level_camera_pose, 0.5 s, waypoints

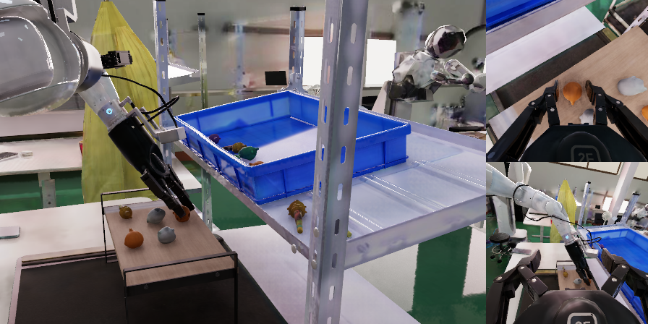R -251 76 809, -17 12 98, 97 -16 19, 94. L -127 407 1039, 61 76 -24, -25 -10 -96, 45. Camera 620, 0 27 96, 100 0 0
R437519452483512598597484519094 L468602510561576476475490404045

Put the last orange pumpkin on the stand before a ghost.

L465584510557577473476484404045
